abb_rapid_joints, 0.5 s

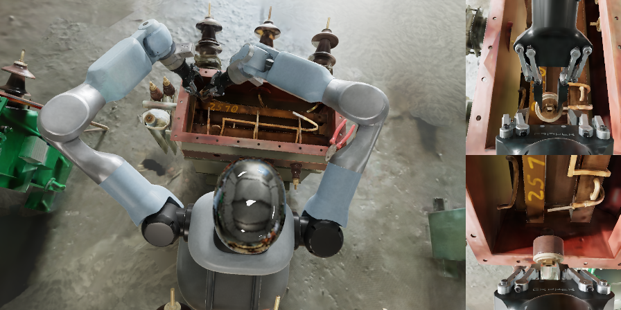R joints -122 -76 89 81 -89 24 37, 509 170 736, 1 64 -77, -100 2 0, 24. L joints 106 47 -74 -84 -59 19 68, 510 178 750, 0 -38 -92, -100 1 -1, 60. Camera -42 33 1701, 30 1 -95, 7 -100 2
T_ROB_R: MoveAbsJ [-121.7,-75.7,89.5,80.6,-88.8,24.1,37.1], vmax, fine, tool0;
T_ROB_R: g_MoveTo 23.7;
T_ROB_L: MoveAbsJ [106.1,47.0,-74.5,-84.4,-58.7,19.3,68.1], vmax, fine, tool0;
T_ROB_L: g_MoveTo 60.2;

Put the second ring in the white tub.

T_ROB_R: g_MoveTo 0.0;
T_ROB_L: MoveAbsJ [106.3,47.8,-72.6,-85.2,-60.0,18.7,66.1], vmax, fine, tool0;
T_ROB_L: g_MoveTo 61.5;
